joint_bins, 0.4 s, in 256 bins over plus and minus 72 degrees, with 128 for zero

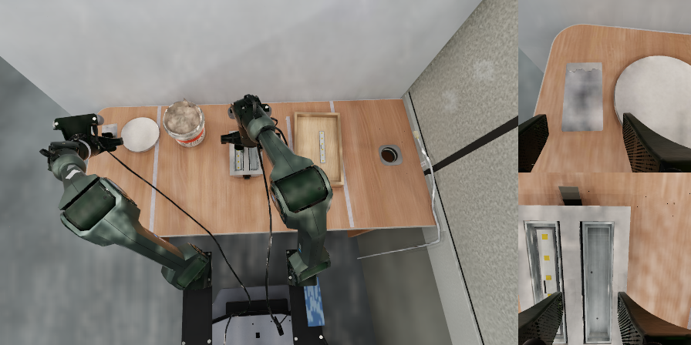R joints 22 110 -80 -1 66 22, 341 -13 66, 1 0 -100, 2 -100 0, 44. L joints 46 114 -76 -41 34 69, 378 446 68, 59 9 -80, 14 -99 -1, 63. Camera -12 -22 850, 33 -1 -94, -3 -100 1

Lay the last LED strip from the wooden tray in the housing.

97 112 151 128 109 101 92 128 128 128 128 128 128 164
